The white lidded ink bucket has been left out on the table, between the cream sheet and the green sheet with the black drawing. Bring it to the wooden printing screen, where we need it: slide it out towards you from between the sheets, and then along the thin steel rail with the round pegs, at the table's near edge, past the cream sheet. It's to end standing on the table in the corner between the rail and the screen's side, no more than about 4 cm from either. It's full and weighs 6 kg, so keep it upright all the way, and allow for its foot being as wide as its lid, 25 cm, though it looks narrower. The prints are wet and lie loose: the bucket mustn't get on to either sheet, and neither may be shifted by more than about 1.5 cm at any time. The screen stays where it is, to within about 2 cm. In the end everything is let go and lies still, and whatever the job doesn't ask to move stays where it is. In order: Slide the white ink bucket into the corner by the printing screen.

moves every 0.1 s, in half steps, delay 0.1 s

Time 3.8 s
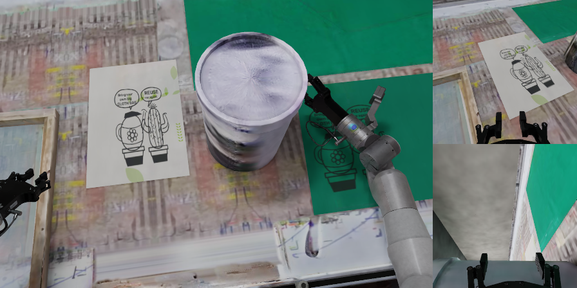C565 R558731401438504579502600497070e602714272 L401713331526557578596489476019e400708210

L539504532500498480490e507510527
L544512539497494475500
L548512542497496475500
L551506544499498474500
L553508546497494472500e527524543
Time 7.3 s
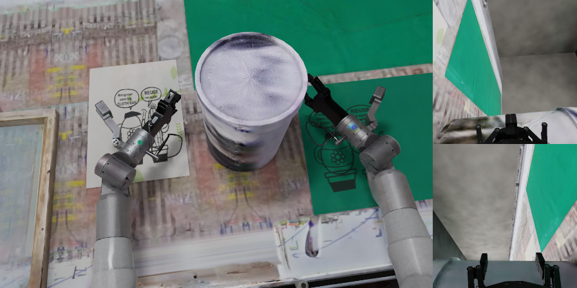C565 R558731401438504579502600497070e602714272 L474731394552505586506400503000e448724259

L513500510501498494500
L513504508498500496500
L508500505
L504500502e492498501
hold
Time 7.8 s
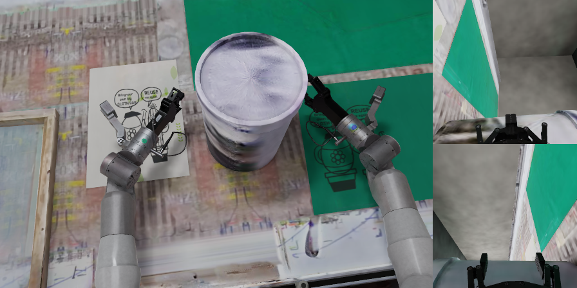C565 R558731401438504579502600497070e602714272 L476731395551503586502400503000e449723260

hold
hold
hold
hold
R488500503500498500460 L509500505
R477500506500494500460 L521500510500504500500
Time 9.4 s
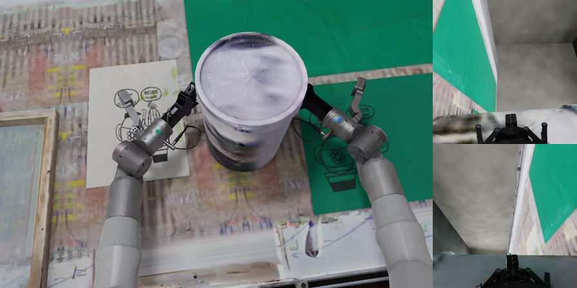C565 R546731403430504571502600497000e595710279 L488731399560503580502400503000e449715269

R482498498500494500500 L522500498500506500500
R483500494500492500500 L525500495500508500500
R485502490 L521500492
R489500491 L517498492
R486500482 L524500483
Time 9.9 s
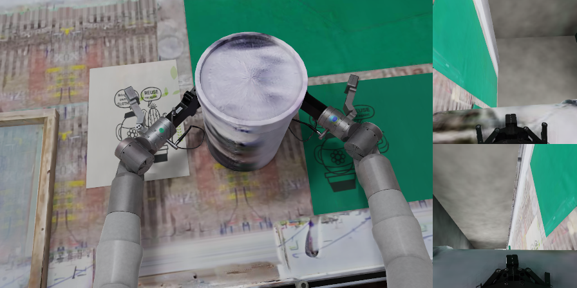C565 R542731402427504568503600497000e594708281 L492731399563504577503400503000e450713271

R481500476 L533500476
R481502476 L535500476500506498500
R481502476 L533500477500508498500
R481502476 L533500476500508500500e489510487
R481502470500496502500 L533500472500508500500e488514483
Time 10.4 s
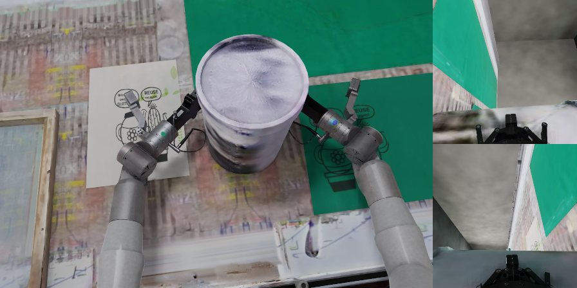C565 R542731400428504569503600497000e596712277 L492731397562504579502400503000e450717267

R484502466 L534500468502510500500
R484502460 L534500464502510498500
R485502458500496500500 L534500462500510500500
R484502466 L534500470500510500500
R484504464502496502500 L534500470500512498500
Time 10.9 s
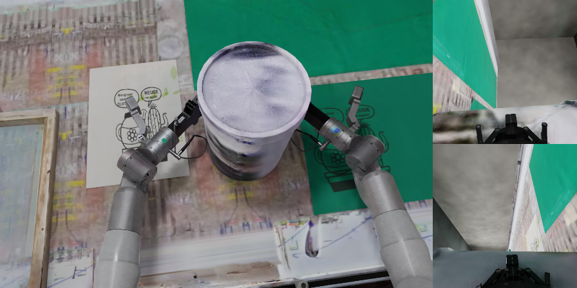C565 R543730394430504571503600498000e600716270 L493731392563503578502400503000e447721262

R484502460 L532500465500512500500
R487504456500498502500 L532500461500512500500
R484504462 L532500467500510498500
R486504462500496500500 L534500470500512498500e487506489
R486502460500498500500 L534498468500512498500e485504490
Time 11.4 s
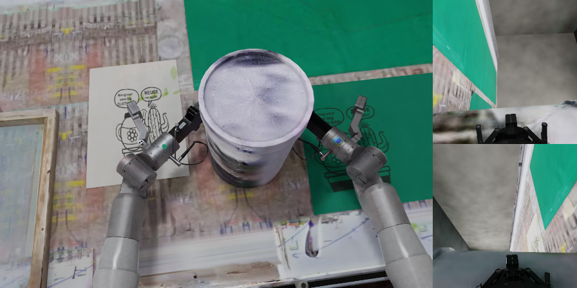C565 R544730389432503573502600498000e603719263 L495731387565503576502400503000e446723259

R487502456500500500500 L534500466502514502500
R487502454 L534500464502514500500
R487504454500498502500 L534500464500514500500
R484504466 L531500471500510500500
R484504466498498502500 L531500471500512498500
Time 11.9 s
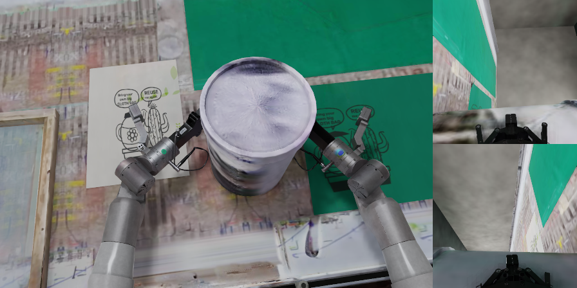C565 R546730382435502576502600499000e607721255 L496730382568503573502400502000e443724256

R486502462498498500500 L534500468500514498500
R487502456500498500500 L536500464500514500500
R489502456500500502500 L536498464500514500500
R489502456500500502500 L536498464500516498500
R487502458500500502500 L534498464502514498500
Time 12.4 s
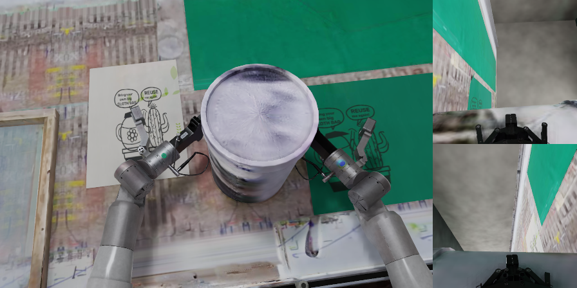C565 R548730376439503579502600498000e609722247 L498730378572503570502400502000e442725254

R487502458500500500500 L534498466502514498500
R487502458500500500500 L534500464500514498500
R487502456500500500500 L534500464500516500500
R487502456500500502500 L536500464500516500500
R487502456500500502500 L536500464500514500500
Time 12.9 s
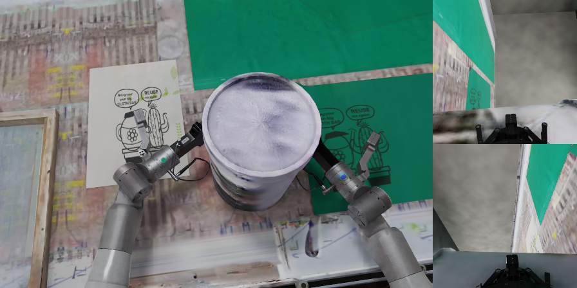C565 R550730369443502582502600498000e611723239 L500730374576502565502400502000e441726253

R487502458 L534500462500514498500
R487502458500498500500 L534498462500516498500
R489502458500500500500 L536498462500516500500
R489502456500500502500 L537498460500516500500
R487502456500500502500 L537498460500516498500
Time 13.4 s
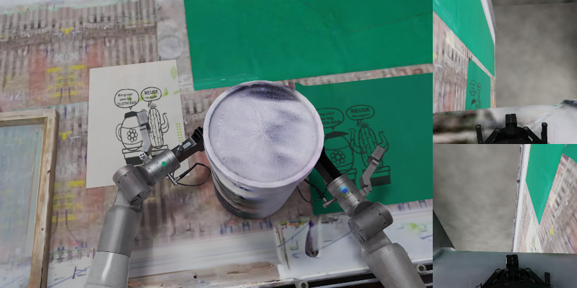C565 R551730362448502585501600499000e612723231 L502730369579503561502400502000e439727251

R487502458500500500500 L535498460502516498500
R487500458500500500500 L535498460502514498500
R487500458500500502500 L535500458500514498500
R487500458500500502500 L535500458500514498500
R487500458500500502500 L535500458500516500500e487500492
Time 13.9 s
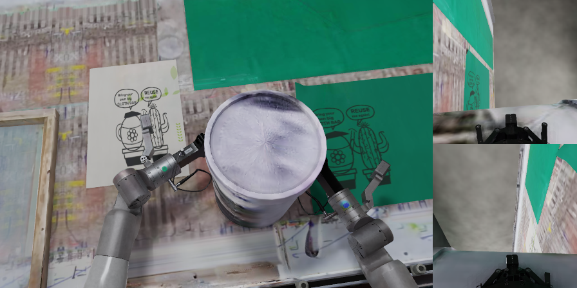C565 R553729354452501588501600499000e613722222 L504730365582502557501400501000e438727249

R487500458 L535500456500516500500e485498492
R486500460500500502500 L535500456500514500500
R488500464 L533500459500514498500
R484500462500498502500 L533500459500514498500
R482498460500498500500 L531500457500514500500
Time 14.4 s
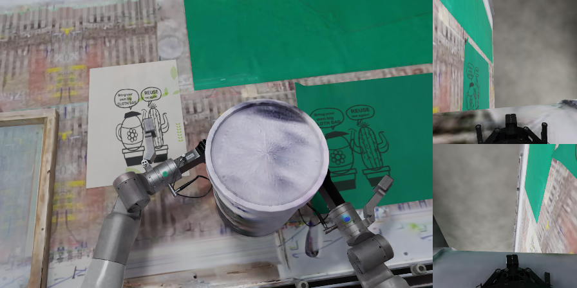C565 R554730347456501590501600499000e613721215 L506729360585502553501400501000e435727247

R480498460500498502500 L529500455500512500500
R480498466 L527500459500512498500e483498490
R477500469 L524500462500512498500e483496492
R475498471500496500500 L524500464500512500500
R475498471 L522498466500510500500
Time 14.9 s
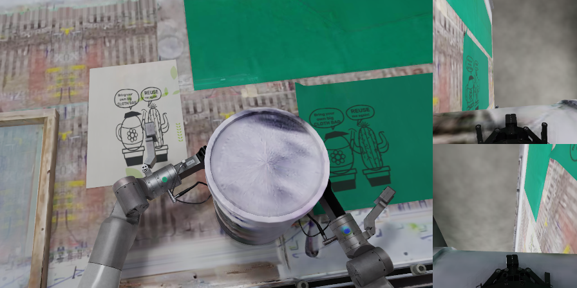C565 R554729341458501591501600499000e613719209 L507729355586501551501400501000e433727245

R471498471 L520500466500510498500
R469498470 L518500468500510498500
R467498470500494504500 L515500470500510498500
R465498472500494504500 L513500471500508500500e482494496
R465498472500494502500 L511500473500508500500e478492496
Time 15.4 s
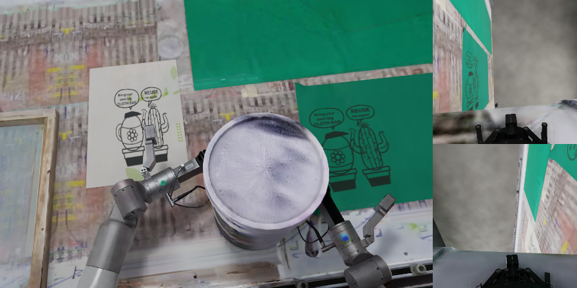C565 R554729337460501592501600500000e613718205 L506729352587501549501400501000e431727244

R463498472500492502500 L509500475500508500500
R463498472500492504500 L506500479500508498500
R461498471500492504500 L504500480500508498500
R461498471500492502500 L500500482500506500500
R459498473500492502500 L498500484
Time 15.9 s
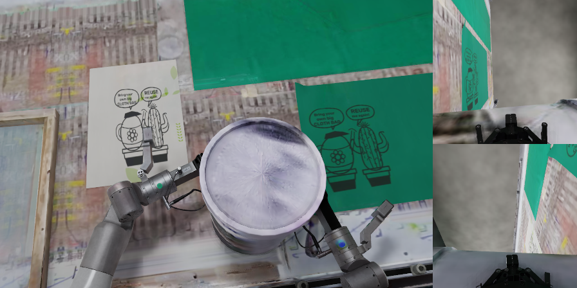C565 R552729334461501592502600500000e612717203 L505729350588501547501400500000e427726243

R459498473500490504500 L498500484
R459498473498490504500 L496500485500506498500e480488500
R461498473498492502500 L493500487500506498500e477486504
R461498473500492502500 L493502489
R461498473500494504500 L493502491
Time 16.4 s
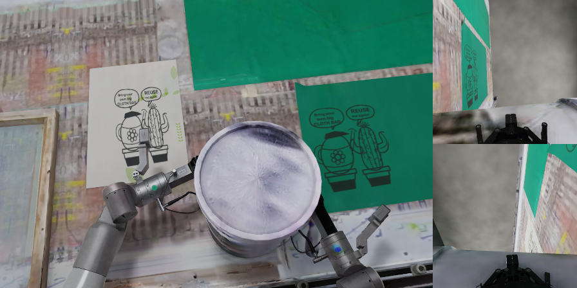C565 R549729332461501592502600500000e611717201 L502729348589500545500400500000e424724242

R459498471500494504500 L491500491
R457498471500492504500 L491500493498504500500
R457496471500492504500 L489500493e482486502
R459496471500494504500 L489500493e480484502
R457496471500496504500 L487504492
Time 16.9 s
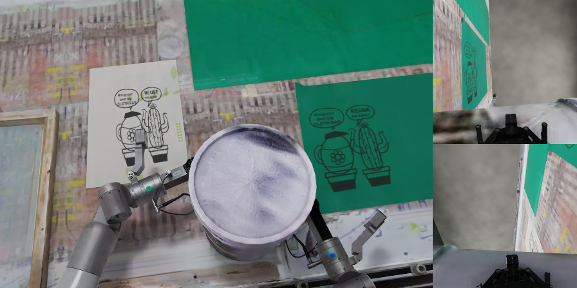C565 R547729329463500593502600500000e609717199 L500729346590500543500400501000e421722242

R457498473 L489502493
R457496473500494504500 L489500493
R457496471500496504500 L487500490
R455496471 L487500490500502500500e480486498
R455496473500496504500 L487500490e480484498
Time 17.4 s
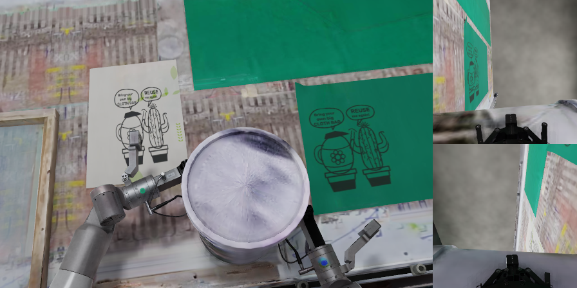C565 R544729326467500594502600501000e606718196 L496729345590500543500400501000e418720241

R457496473 L485502492
R457496473498496504500 L487500492
R457496475 L487500490
R456496477500496504500 L487500490
R462496480502494504500 L493500493
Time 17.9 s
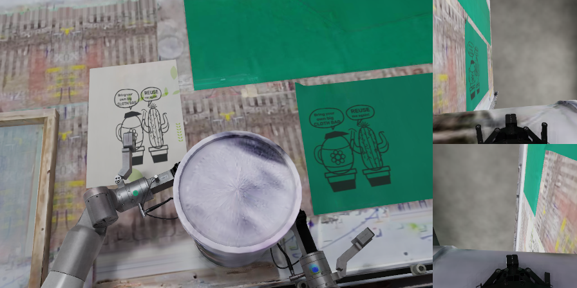C565 R540729323471500596502600500000e602718194 L492729343590501543500400500000e415718240

R462496480500494504500 L492500495e486488500
R464498482500494502500 L493500493e486486500
R462498482500492504500 L491502495
R462498482500492504500 L492500495
R464498482500494502500 L492500495
